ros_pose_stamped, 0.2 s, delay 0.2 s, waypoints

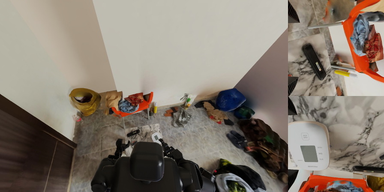R 366 -167 70, 65 40 -64, 55 33 77, 94. L 366 230 132, 81 -12 -58, -13 -99 2, 94. Camera -42 13 1403, 63 1 -77, 2 -100 1
right_pose: {position: {x: 0.3658, y: -0.1666, z: 0.0701}, orientation: {x: 0.444, y: 0.790, z: 0.369, w: 0.206}}
right_gripper: {position: 0.0944}
left_pose: {position: {x: 0.3656, y: 0.2300, z: 0.1315}, orientation: {x: 0.887, y: -0.053, z: 0.458, w: 0.039}}
left_gripper: {position: 0.0944}

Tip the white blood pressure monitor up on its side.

right_pose: {position: {x: 0.3884, y: -0.1520, z: 0.0395}, orientation: {x: 0.442, y: 0.792, z: 0.368, w: 0.206}}
